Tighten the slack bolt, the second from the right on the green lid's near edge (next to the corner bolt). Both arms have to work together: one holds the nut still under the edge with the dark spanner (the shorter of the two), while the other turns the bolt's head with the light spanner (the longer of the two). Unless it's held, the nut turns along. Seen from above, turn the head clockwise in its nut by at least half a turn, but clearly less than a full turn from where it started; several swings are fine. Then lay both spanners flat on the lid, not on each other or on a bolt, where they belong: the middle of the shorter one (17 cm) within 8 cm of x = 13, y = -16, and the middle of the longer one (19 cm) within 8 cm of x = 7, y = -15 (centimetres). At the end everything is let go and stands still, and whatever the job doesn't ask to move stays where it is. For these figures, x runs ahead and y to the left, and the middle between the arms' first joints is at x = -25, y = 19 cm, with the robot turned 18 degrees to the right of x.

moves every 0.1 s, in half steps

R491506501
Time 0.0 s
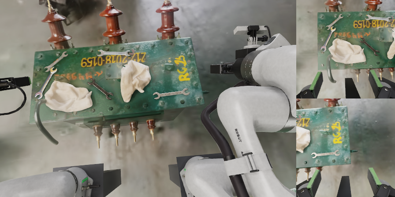C571 R563645329495588548600501508091e561601179 L386643314497587550599497510091e415601166

R479512501500496500500
R455524504497492499495
R432536507497488499495
R434532508498490501495
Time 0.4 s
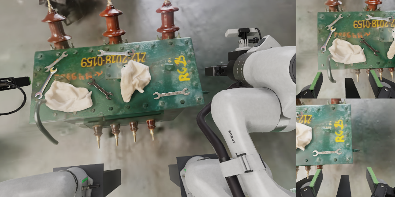C571 R559648329494588547599500511086e562601179 L386643314497587550599497510091e415601166

R429538511498488501500
R425540511497488502500
R416546512497486502500
R435534512497490502500
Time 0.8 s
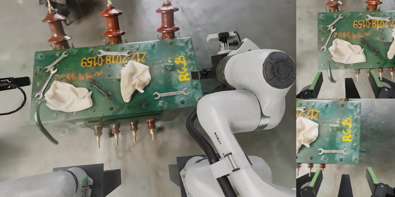C571 R547655329491589545598500519086e566599181 L386643314497587550599497510091e415601166

R432536512497490502491
R429538514497490502491
R417544514497488502494
R434536511497490502500
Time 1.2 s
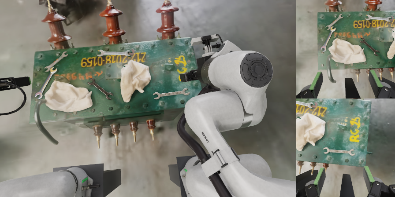C571 R539659330489590543597500525077e568595185 L386643314497587550599497510091e415601166

R432538512496490500496
R427538512496490500495
R414544513496488500500
R432536512497490502500
